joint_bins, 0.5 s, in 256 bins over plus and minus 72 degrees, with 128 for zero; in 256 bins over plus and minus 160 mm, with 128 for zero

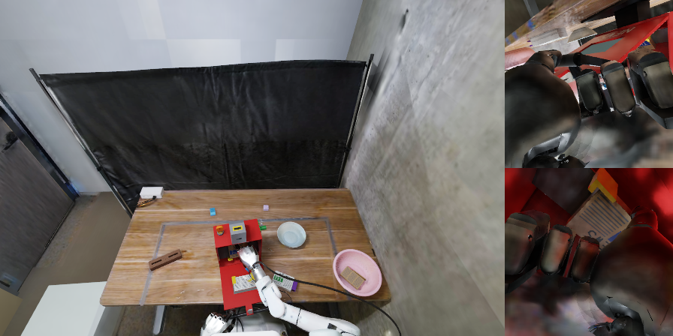R joints -43 -41 -63 -115 -78 -39 -2, 520 13 114, 61 32 -72, -72 -15 -68, 65, tips -3 -121 247, -4 -201 248, 13 -140 144, 30 -147 140, 45 -146 122. L joints 110 21 6 -110 92 -20 55, 223 47 71, 53 -66 -53, 72 3 69, 13, tips -36 147 235, -37 168 234, -17 145 148, 0 151 137, 18 158 128. Camera -85 -9 1340, 71 -4 -71, -5 -100 1

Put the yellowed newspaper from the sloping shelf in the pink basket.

124 121 127 113 121 124 137 56 128 128 128 128 128 128 128 128 128 128 128 128 128 128 128 128 128 128 128 128 128 128 0 128 128 128 128 128 128 128 128 128 128 128 128 128 128 128
